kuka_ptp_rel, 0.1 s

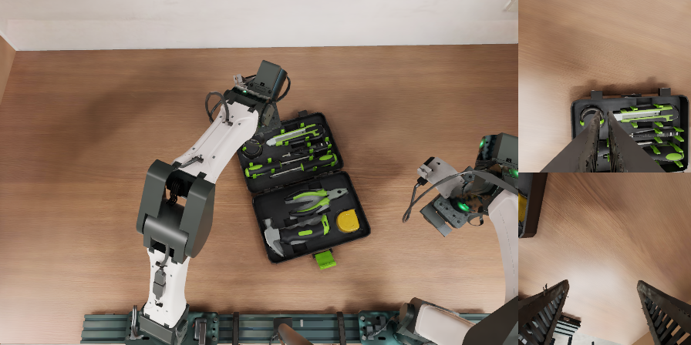R joints -19 79 56 -55 0 -61, 252 -342 119, 18 -6 -98, 63 -76 16, 94. L joints -24 123 101 -46 -11 -37, 472 70 94, 39 3 -92, 23 -97 6, 11. Camera 38 45 886, 35 2 -93, 0 -100 -2

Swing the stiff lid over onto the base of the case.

R: GRIP(94.4)
L: PTP_REL {A1 1.18, A2 2.43, A3 4.85, A4 -4.22, A5 1.83, A6 0.33}
L: GRIP(21.6)
